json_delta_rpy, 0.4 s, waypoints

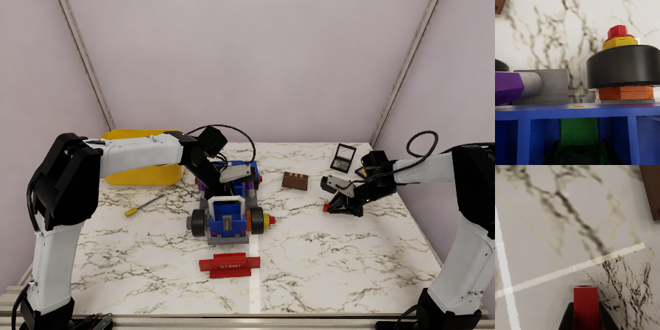R 352 -278 31, 19 61 -77, 95 -30 -1, 16. L 338 43 87, 2 -53 -85, -100 -5 1, 32. Camera -161 -1 647, 76 0 -65, 0 -100 1

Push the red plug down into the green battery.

{"right": {"position": {"x": -2.1, "y": -0.1, "z": -4.5}, "rotation": {"roll": 0.0, "pitch": -0.6, "yaw": 0.0}, "grip": 0.00}, "left": {"position": {"x": 1.2, "y": -10.8, "z": 29.1}, "rotation": {"roll": -0.5, "pitch": -0.3, "yaw": 0.0}, "grip": 0.36}}
